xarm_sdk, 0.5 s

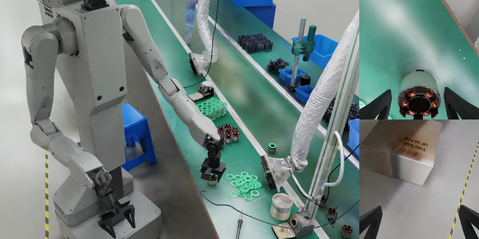R 603 -291 156, 80 -9 -59, 3 -98 18, 89. L 550 261 36, -1 0 -100, -93 -37 1, 60. Base. Camera 1448 -779 1317, -61 56 -56, 68 74 0
right.set_servo_cartesian([602.8, -290.6, 156.2, 162.8, -51.7, 15.1])
right.set_gripper_position(840)
left.set_servo_cartesian([549.6, 261.1, 35.7, 179.4, 0.3, -68.0])
left.set_gripper_position(564)
base.move(0.0, 0.0, 0.0)

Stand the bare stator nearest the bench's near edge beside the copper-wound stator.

right.set_servo_cartesian([602.8, -290.6, 156.1, 162.9, -51.7, 15.1])
left.set_servo_cartesian([543.2, 263.3, 85.4, 180.1, -1.0, -70.0])
left.set_gripper_position(570)
base.move(-0.2, 0.1, 0.0)
